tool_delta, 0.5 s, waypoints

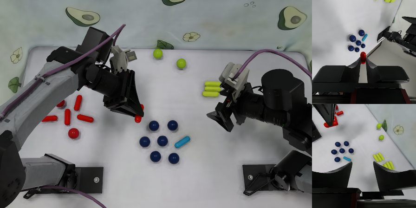R 162 669 236, -71 55 44, 54 2 84, 72. L -47 684 218, 69 71 -11, 71 -70 -5, 17. Camera 819, 0 94 33, 100 0 0

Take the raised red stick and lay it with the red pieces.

R487569431450456549501 L464344408565521491483
